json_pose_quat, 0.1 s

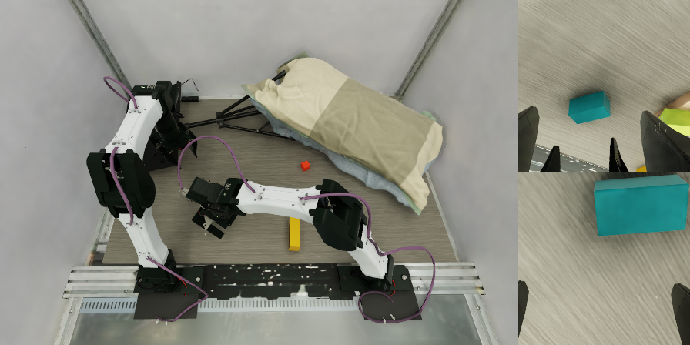R 170 140 54, 19 32 -93, 86 -51 0, 87. L 348 266 145, 0 0 -100, 63 -77 0, 62. Camera -111 12 854, 49 2 -87, -1 -100 -3
{"right": {"position": [0.170, 0.140, 0.054], "rotation": [0.093, -0.852, -0.487, -0.165], "gripper": 0.087}, "left": {"position": [0.348, 0.266, 0.145], "rotation": [0.001, 0.941, 0.337, -0.003], "gripper": 0.062}}

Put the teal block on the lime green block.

{"right": {"position": [0.191, 0.151, 0.062], "rotation": [0.096, -0.844, -0.502, -0.163]}, "left": {"rotation": [0.002, 0.941, 0.338, -0.003]}}
